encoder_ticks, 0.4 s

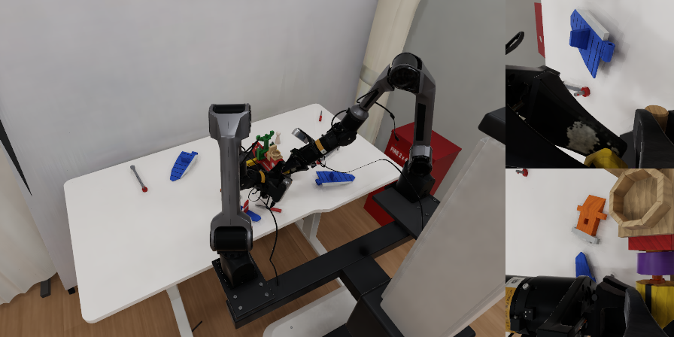R joints 39 107 -34 -40 -31 87, 247 -4 117, 28 70 -66, 5 -70 -72, 26. L joints -27 126 -37 63 -55 84, 229 5 77, 5 -86 -50, -4 50 -87, 14. Camera -392 449 840, 66 -33 -68, -45 -89 0
2491,3267,1658,1598,1691,3038,26,1740,3477,1622,2770,1421,3004,14

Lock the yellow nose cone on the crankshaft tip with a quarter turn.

2485,3273,1644,1586,1697,3047,14,1740,3477,1622,2770,1421,3004,3
